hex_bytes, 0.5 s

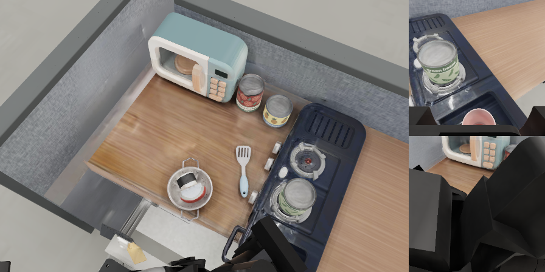R 128 689 65, 72 56 41, 53 -6 -85, 40. Camera 757, 0 91 42, 100 0 0

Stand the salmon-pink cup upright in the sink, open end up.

76981485F7E880E827FFF
